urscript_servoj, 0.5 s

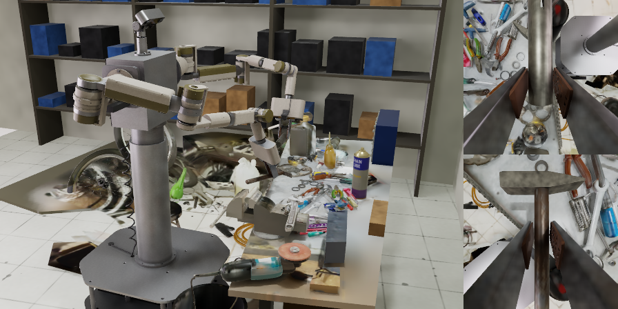R joints -14 103 -52 71 63 16, 512 138 99, 24 29 -93, 78 -62 0, 21. L joints 0 35 -94 -109 74 53, 508 322 211, 0 -42 -91, -100 0 0, 30. Camera 984 -1678 867, -32 88 -34, 94 34 0
servoj([-0.2456, 1.7895, -0.9110, 1.2427, 1.0921, 0.2723]) # right
rq_move(192) # right
servoj([0.0020, 0.6135, -1.6443, -1.9111, 1.3001, 0.9269]) # left
rq_move(162) # left

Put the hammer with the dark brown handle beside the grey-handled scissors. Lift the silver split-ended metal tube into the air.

servoj([-0.2929, 1.7985, -0.7960, 1.3427, 1.0504, -0.0744]) # right
rq_move(255) # right
rq_move(255) # left
